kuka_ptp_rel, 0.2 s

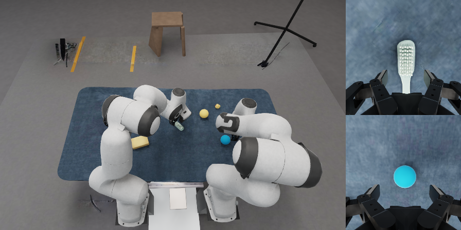R joints -13 -18 -5 -168 -3 150 30, 322 -348 136, 1 0 -100, -100 -1 -1, 85. L joints -21 25 -10 -128 9 153 56, 466 -29 50, 1 0 -100, -66 75 0, 64. Camera -166 30 1181, 52 -2 -86, -4 -100 0

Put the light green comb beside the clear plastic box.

R: GRIP(84.6)
L: PTP_REL {A1 -0.06, A2 0.16, A3 0.06, A4 0.03, A5 0.06, A6 0.15, A7 -0.06}
